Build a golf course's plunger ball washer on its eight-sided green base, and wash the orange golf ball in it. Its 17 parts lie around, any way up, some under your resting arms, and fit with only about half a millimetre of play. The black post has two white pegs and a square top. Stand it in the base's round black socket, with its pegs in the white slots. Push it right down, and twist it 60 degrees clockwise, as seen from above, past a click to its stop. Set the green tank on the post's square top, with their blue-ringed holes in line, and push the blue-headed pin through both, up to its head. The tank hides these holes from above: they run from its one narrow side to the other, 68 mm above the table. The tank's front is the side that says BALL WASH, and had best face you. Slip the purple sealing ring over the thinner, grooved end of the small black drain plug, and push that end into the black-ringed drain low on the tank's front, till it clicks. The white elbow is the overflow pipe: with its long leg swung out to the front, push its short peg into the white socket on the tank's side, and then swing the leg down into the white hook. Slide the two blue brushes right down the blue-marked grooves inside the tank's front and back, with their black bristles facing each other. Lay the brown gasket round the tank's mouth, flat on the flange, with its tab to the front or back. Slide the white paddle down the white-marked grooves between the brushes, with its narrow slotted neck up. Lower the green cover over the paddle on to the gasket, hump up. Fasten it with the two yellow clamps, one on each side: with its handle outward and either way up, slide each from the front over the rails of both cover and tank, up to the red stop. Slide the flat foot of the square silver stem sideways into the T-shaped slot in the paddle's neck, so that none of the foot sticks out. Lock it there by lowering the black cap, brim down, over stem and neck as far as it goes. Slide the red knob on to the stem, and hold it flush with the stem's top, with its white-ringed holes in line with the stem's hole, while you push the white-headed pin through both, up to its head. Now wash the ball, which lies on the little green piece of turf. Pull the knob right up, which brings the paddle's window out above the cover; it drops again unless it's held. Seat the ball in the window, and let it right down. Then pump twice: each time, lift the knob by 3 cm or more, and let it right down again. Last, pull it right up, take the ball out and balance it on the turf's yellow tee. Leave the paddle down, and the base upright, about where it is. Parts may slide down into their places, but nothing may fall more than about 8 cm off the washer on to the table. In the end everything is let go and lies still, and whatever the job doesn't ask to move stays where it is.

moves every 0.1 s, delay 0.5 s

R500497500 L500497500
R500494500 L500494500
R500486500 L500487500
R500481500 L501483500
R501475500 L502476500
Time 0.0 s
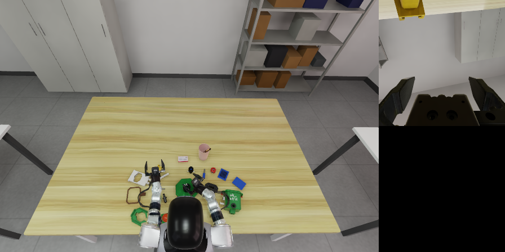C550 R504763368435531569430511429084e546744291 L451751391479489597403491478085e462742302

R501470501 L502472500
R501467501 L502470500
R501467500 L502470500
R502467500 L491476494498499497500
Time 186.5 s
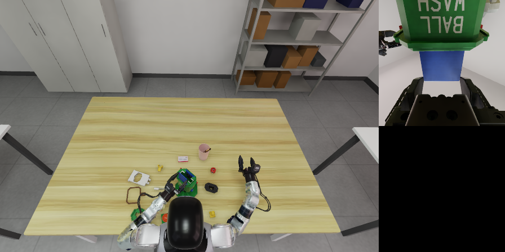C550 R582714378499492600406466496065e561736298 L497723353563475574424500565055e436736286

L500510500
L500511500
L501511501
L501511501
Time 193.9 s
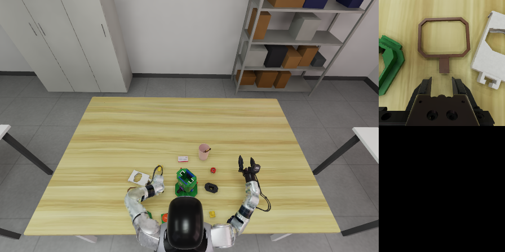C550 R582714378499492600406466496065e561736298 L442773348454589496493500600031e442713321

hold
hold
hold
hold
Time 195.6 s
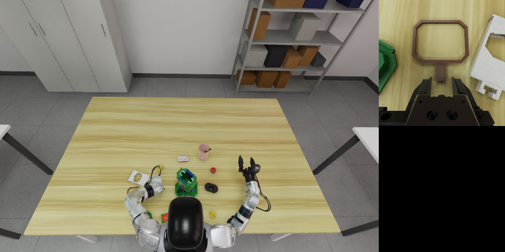C550 R582714378499492600406466496065e561736298 L438776350454589498492498600031e442715320

L500503498499500499483
L500503497499501500484
L500503497499501500484
L500503497
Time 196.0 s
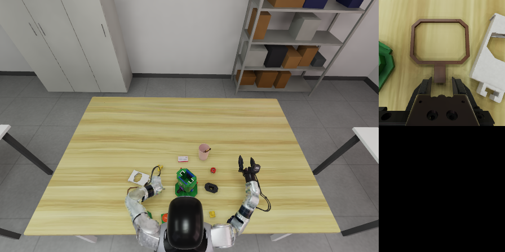C550 R582714378499492600406466496065e561736298 L438778350454589498492498600024e442715321

L499503497
L499502497
L499502497
L499503497
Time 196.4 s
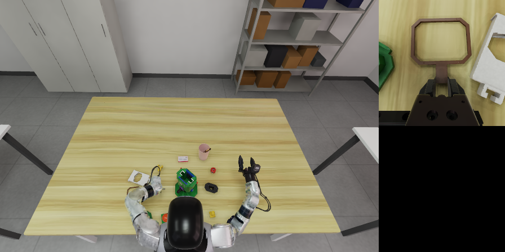C550 R582714378499492600406466496065e561736298 L437778350455589498491498600017e442715321

L499503498
L499502498
L500502497
L500500497
L499496498
L499490497
L499483499
L503476503501501499490
L505473505502503498490
L516470513506511494490
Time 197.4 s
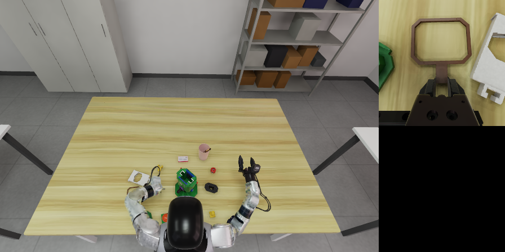C550 R582714378499492600406466496065e561736298 L437778350455589498492498600017e442715320

L525469521509519491490
L538462527512527488490e492472498
L545456530513531487490e493471498
L549454523511534488490
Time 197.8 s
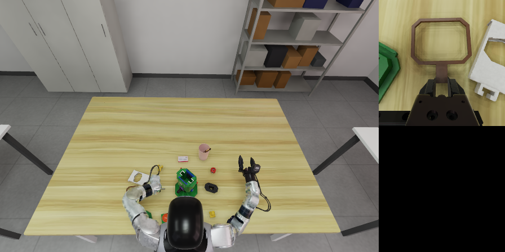C550 R582714378499492600406466496065e561736298 L437773349456590498492498600017e440711320

L550455517509536489490
L551452514508539492490
L551452510507541495490
L547456504504542499490
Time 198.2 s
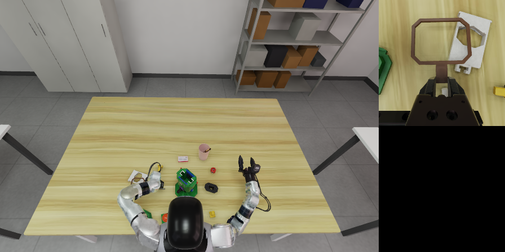C550 R582714378499492600406466496065e561736298 L446761357466593517514487598017e437703319

L542460500502541502490
L536466496500539506490
L530470496499537507490
L525474494498536509490
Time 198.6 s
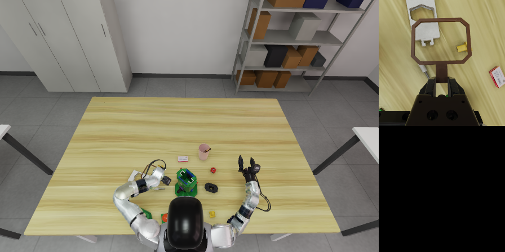C550 R582714378499492600406466496065e561736298 L462745363489593536551474582017e435694318

L521477494498535509490
L519480493498536510490
L517482492498536510490
L515487490499537510490
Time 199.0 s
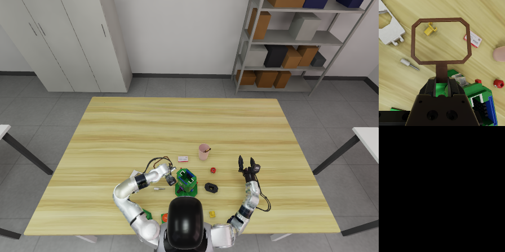C550 R582714378499492600406466496065e561736298 L476733364505592539584475548017e437688319

L514490488499538509490
L514496483500540508490e513492504
L515499481500541506490e511495504
L511505479500536505490
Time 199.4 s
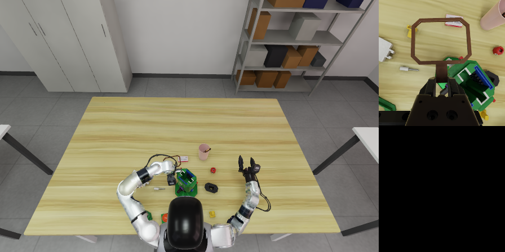C550 R582714378499492600406466496065e561736298 L484726362510594533599486508017e442684321

L510507478499531503490
L507504483500521501490
L506502488500515500490
L504500495501507499490
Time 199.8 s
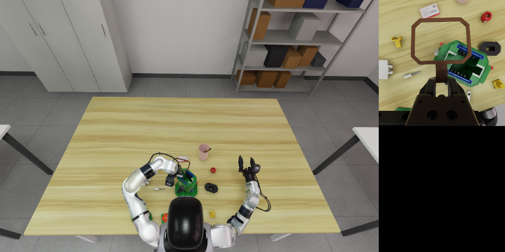C550 R582714378499492600406466496065e561736298 L489724356514596525593496463017e447683323

L503499498501503499490
L502497500
L502497501
L502497502
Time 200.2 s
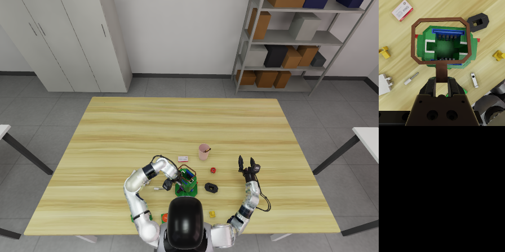C550 R582714378499492600406466496065e561736298 L492727349518597518576498435017e448684324

L502497502
L501497501
L501498501
hold
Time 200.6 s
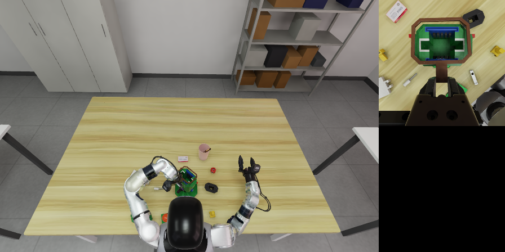C550 R582714378499492600406466496065e561736298 L492727348519597517573497432017e448684325

hold
hold
hold
hold
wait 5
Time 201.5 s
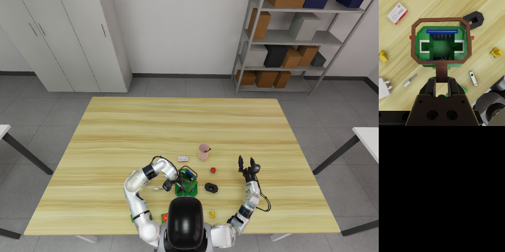C550 R582714378499492600406466496065e561736298 L493727348520596517573497432017e447684324

L499502499500501501490
L499503499500502501490
L498505498
L498506497500503500490
L498505498
L499502499
L499503499
L499505499
L499507499
L499507499
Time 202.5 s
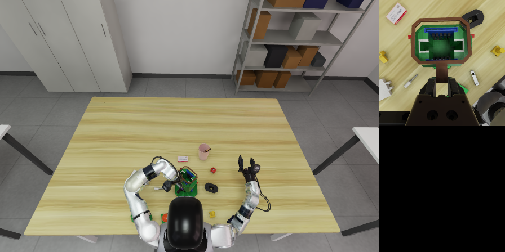C550 R582714378499492600406466496065e561736298 L493728348520596518571498430017e447685325

L498505498
L498503497
L497502496
L496502496
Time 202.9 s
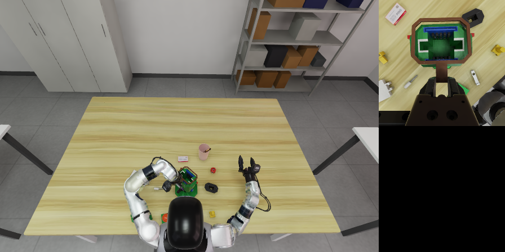C550 R582714378499492600406466496065e561736298 L492729348520596518571498429017e447686325

L495502496
L496502495
L497504496500499498490
L498506496501500497490
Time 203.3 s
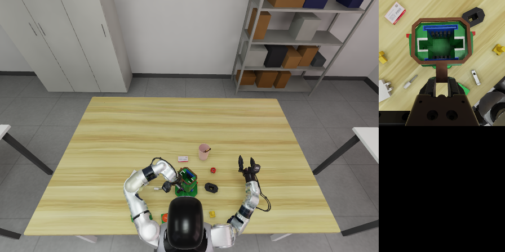C550 R582714378499492600406466496065e561736298 L492730348520596518571499429017e446686325

L498508497503500496490
L499508498505501496490
L499507499505500496490
L500506499505500495490e489506493
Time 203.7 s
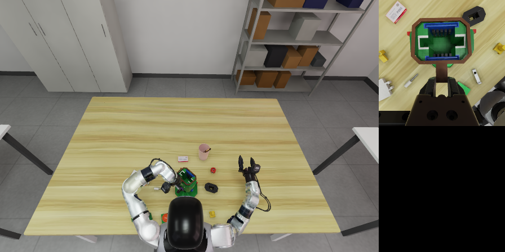C550 R582714378499492600406466496065e561736298 L491730347520596519571499429017e445687324

L499506499505500495490
L499507499505500495490
L500508499505501496490
L500508499505501496490
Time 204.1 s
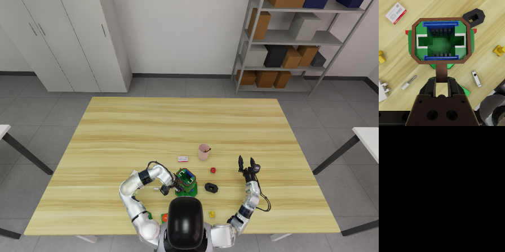C550 R582714378499492600406466496065e561736298 L490732346524594522571498430017e441690322

L500507500505500495490
L499507500505500495490
L499505500504500497490
L499503499
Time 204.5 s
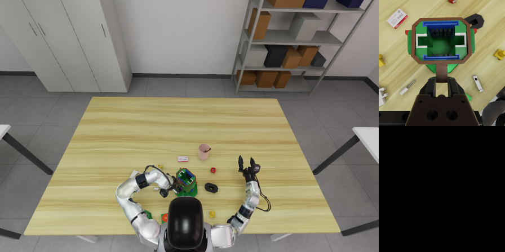C550 R582714378499492600406466496065e561736298 L490734346530591528571498430017e438692320

hold
L499502499
L499502499
L498502499
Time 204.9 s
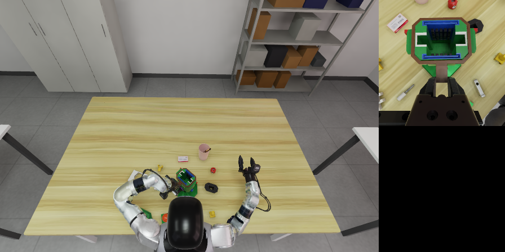C550 R582714378499492600406466496065e561736298 L490736346535588533571498430017e435696318

L499502499
hold
hold
hold
